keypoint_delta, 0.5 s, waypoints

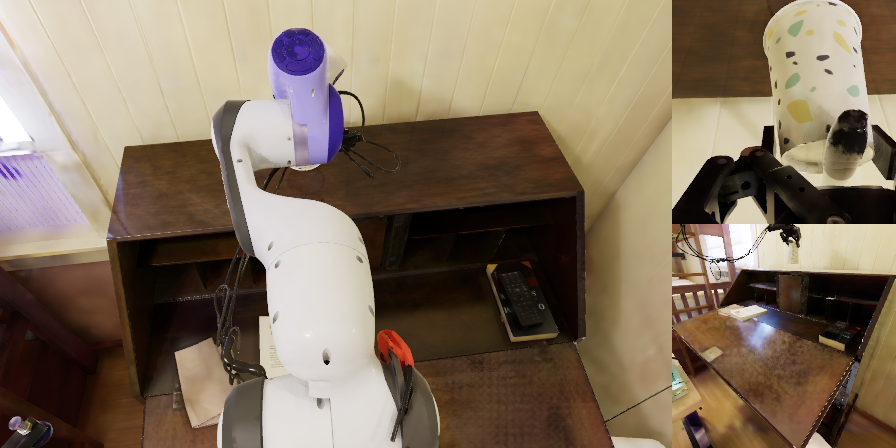R -68 625 729, -5 82 57, -99 1 -11, 65. Camera 1012, 0 80 60, 100 0 0

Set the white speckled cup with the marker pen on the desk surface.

R499500491504501499495501498
